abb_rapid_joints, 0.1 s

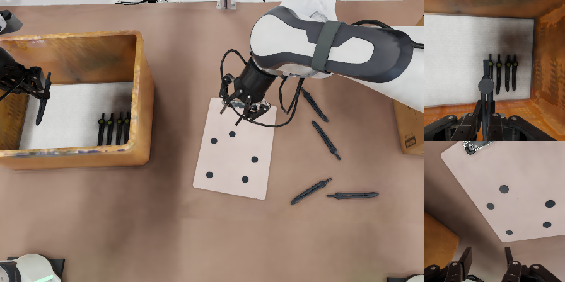R joints 34 32 4 -96 39 120 46, 447 -24 161, -37 44 -82, -55 -82 -18, 47. L joints 0 -14 -7 -138 -14 124 -2, 451 439 262, -1 -19 -98, 7 -98 19, 13. Camera 134 -24 853, 33 7 -94, 4 -100 -6
T_ROB_R: MoveAbsJ [34.1,31.5,3.8,-96.4,38.8,119.7,46.2], vmax, fine, tool0;
T_ROB_R: g_MoveTo 47.4;
T_ROB_L: MoveAbsJ [0.4,-13.9,-7.4,-138.1,-13.6,123.8,-2.4], vmax, fine, tool0;
T_ROB_L: g_MoveTo 12.7;

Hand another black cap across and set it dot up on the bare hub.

T_ROB_R: MoveAbsJ [38.0,40.2,0.7,-89.8,33.2,119.1,58.5], vmax, fine, tool0;
T_ROB_R: g_MoveTo 47.6;
T_ROB_L: MoveAbsJ [0.2,-4.5,-10.9,-144.7,-7.5,140.6,-7.6], vmax, fine, tool0;
T_ROB_L: g_MoveTo 0.0;
